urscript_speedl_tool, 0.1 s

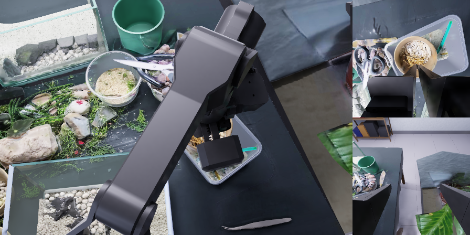R 286 437 388, -26 64 73, 94 0 34, 86. L 46 606 281, 2 99 17, 24 16 -96, 3. Camera 718, 0 91 43, 100 0 0

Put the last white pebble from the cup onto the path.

speedl(in_tool([0.000, 0.000, 0.000, 0.00, 0.00, 0.00]), a=5) # right
rq_move(0) # right
speedl(in_tool([-0.011, 0.002, -0.024, 0.02, 0.00, 0.17]), a=5) # left
rq_move(252) # left
